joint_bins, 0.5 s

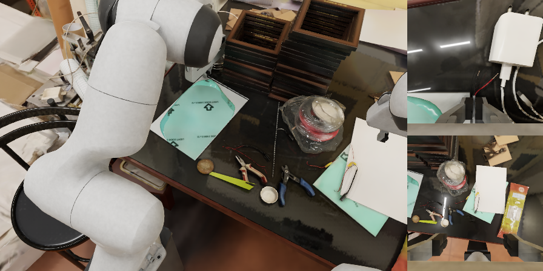R joints 0 -39 -1 -158 1 120 45, 333 -258 318, 1 2 -100, -1 -100 -2, 78. L joints -5 48 9 -99 -18 144 -12, 649 290 14, -2 -7 -100, 96 -30 0, 3. Camera -98 22 833, 50 19 -85, 35 -94 0

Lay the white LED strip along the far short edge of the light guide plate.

128 128 128 128 128 128 128 254 128 127 128 127 128 129 128 0
